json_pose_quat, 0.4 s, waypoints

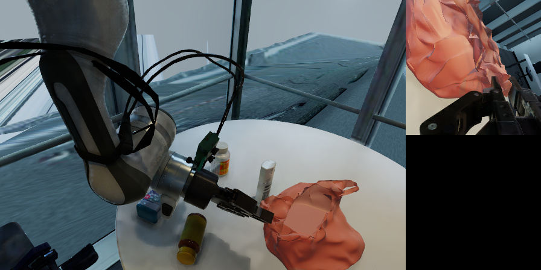R 523 -235 116, 42 -86 -27, -43 -46 78, 16. Camera 143 -384 532, 66 55 -52, 66 -75 4
{"arm": {"position": [0.523, -0.235, 0.116], "rotation": [0.516, 0.795, -0.069, 0.311], "gripper": 0.016}}

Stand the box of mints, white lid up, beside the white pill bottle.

{"arm": {"position": [0.519, -0.229, 0.117], "rotation": [0.514, 0.796, -0.071, 0.311], "gripper": 0.044}}
